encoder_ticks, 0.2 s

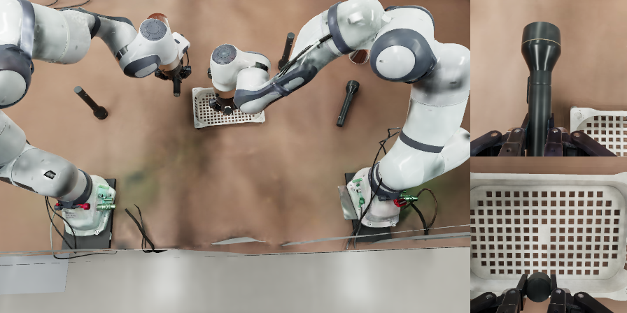R joints 23 35 39 -113 -32 137 76, 297 5 71, 0 0 -100, 7 -100 0, 28. L joints -22 10 -18 -137 24 153 -64, 419 200 113, 18 1 -98, 7 -100 0, 22. Camera -232 -19 1112, 31 0 -95, -3 -100 -1
2306,2445,2494,766,1680,3604,2916,28,1803,2160,1840,487,2326,3784,1321,22

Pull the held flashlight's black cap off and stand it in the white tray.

2311,2447,2490,767,1676,3605,2920,0,1803,2160,1840,487,2326,3784,1321,0
